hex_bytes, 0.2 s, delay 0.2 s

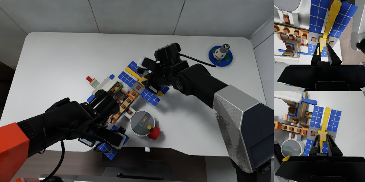R 33 577 242, -53 80 28, 44 -2 90, 20. L -136 576 46, 0 100 -1, -44 -1 -90, 19. Camera 690, 0 95 32, 100 0 0

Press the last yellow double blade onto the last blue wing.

7F0800813803803805CC180580B81D7FD7F6801CC8
